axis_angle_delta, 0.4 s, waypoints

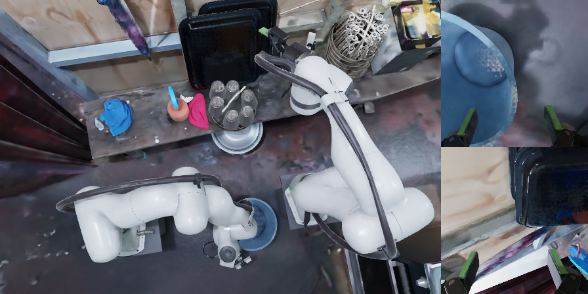R 506 -236 936, 74 57 -35, -43 1 -90, 85. L -184 -47 261, 5 -9 -99, -46 88 -10, 85. Camera 1 -20 1999, 16 -3 -99, -16 -99 0

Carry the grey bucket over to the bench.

right position: 0.0 0.0 0.0; gripper: 8.6
left position: 0.5 -0.5 -6.5; rotation: 0.28 0.09 -0.96 0.3; gripper: 5.6
